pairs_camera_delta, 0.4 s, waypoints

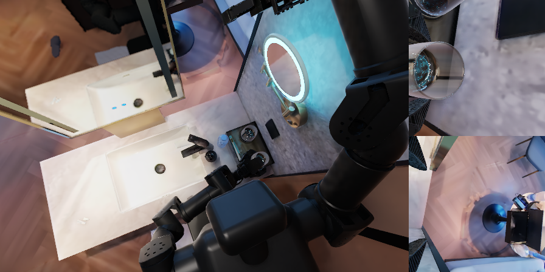R 98 -357 590, -30 -25 92, 86 -49 14, 95. L 299 120 1067, 68 -26 68, 52 83 -20, 77. Camera 1207, 0 -23 -97

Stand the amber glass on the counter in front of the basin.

L: position x=-138 y=+69 z=-28 rotation rx=-0.1 ry=-3.2 rz=-13.8 grip=-22
